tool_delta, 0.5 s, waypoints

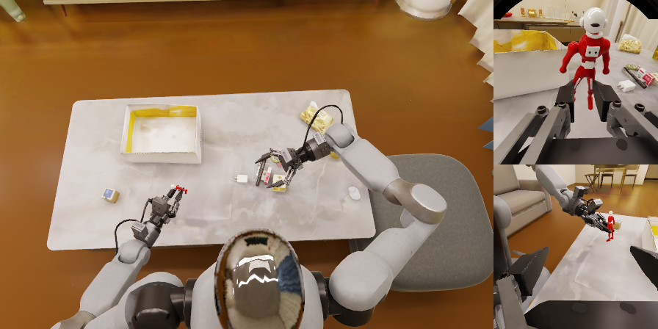R 47 1117 416, -89 25 -37, -38 0 92, 98. L -260 1258 414, 44 21 87, 90 -12 -42, 24. Camera 1398, 0 93 38, 100 0 0

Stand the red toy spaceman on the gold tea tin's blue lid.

R498499500500499500501 L494312423564487486493
